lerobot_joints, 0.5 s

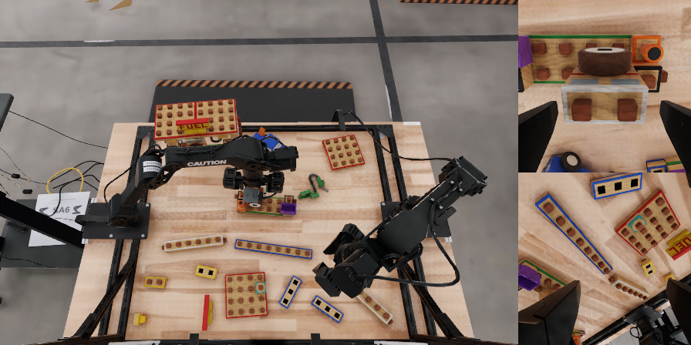R joints 38 90 87 -64 19 -107, -172 -140 247, 2 50 -87, -78 55 30, 59. L joints 9 127 116 -79 1 106, 72 33 130, 0 -1 -100, 10 99 -1, 71. Camera -296 6 1050, 42 1 -91, 0 -100 -1
{"right_j1.pos": 38.1, "right_j2.pos": 89.6, "right_j3.pos": 87.3, "right_j4.pos": -63.9, "right_j5.pos": 18.9, "right_j6.pos": -107.3, "right_grip.pos": 74, "left_j1.pos": 9.2, "left_j2.pos": 126.7, "left_j3.pos": 116.3, "left_j4.pos": -78.8, "left_j5.pos": 0.6, "left_j6.pos": 105.5, "left_grip.pos": 89}

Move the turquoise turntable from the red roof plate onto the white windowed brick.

{"right_j1.pos": 38.1, "right_j2.pos": 89.6, "right_j3.pos": 87.3, "right_j4.pos": -63.9, "right_j5.pos": 18.9, "right_j6.pos": -107.3, "right_grip.pos": 72, "left_j1.pos": 7.1, "left_j2.pos": 122.9, "left_j3.pos": 112.3, "left_j4.pos": -77.8, "left_j5.pos": -0.3, "left_j6.pos": 106.4, "left_grip.pos": 88}
